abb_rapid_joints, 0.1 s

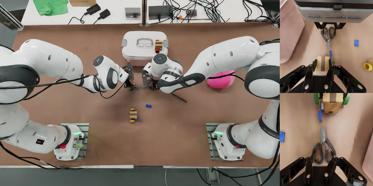R joints 32 33 18 -117 -20 148 -32, 372 -64 14, -1 0 -100, 99 12 -1, 56. L joints -17 22 -32 -137 -46 175 83, 375 112 55, 5 -42 -91, -99 -12 0, 43. Camera -8 36 932, 32 1 -95, -1 -100 -1
T_ROB_R: MoveAbsJ [32.3,32.6,17.9,-116.7,-19.7,147.7,-32.5], vmax, fine, tool0;
T_ROB_R: g_MoveTo 55.5;
T_ROB_L: MoveAbsJ [-16.7,22.4,-32.1,-137.3,-46.3,175.4,83.3], vmax, fine, tool0;
T_ROB_L: g_MoveTo 43.5;

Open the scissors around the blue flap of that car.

T_ROB_R: MoveAbsJ [32.5,33.2,17.6,-116.6,-20.0,148.2,-32.3], vmax, fine, tool0;
T_ROB_R: g_MoveTo 56.0;
T_ROB_L: g_MoveTo 4.1;
